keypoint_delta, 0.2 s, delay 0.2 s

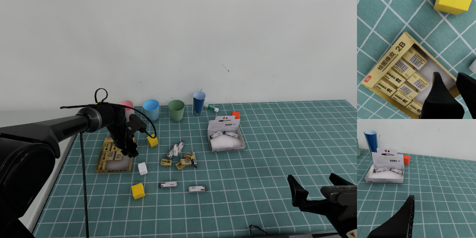R 363 426 164, 7 35 93, 99 -15 -2, 100. L -186 547 318, 2 100 2, 70 0 -71, 29. Camera 603, 1 75 66, 100 -1 0

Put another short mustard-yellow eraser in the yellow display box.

R500500500500500500500499500 L525499494495499494525500504
